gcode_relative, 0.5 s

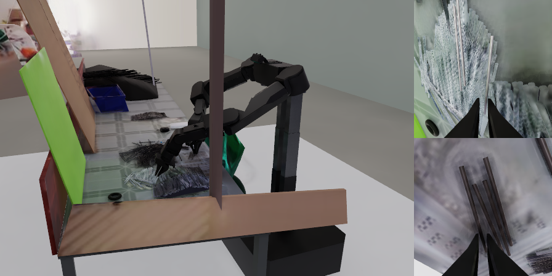R 394 -132 12, 0 0 -100, 71 -70 0, 10. L 664 81 15, 47 -14 -87, -85 19 -49, 10. Camera 995 1683 795, -33 -88 -34, -94 35 0

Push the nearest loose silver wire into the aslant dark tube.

T1 G91 G1 X-2.4 Y0.4 Z2.3 A0.0 B0.0 C10.1 S9.6
T2 G91 G1 X-0.5 Y0.0 Z-0.2 A0.0 B0.0 C0.0 S0.0
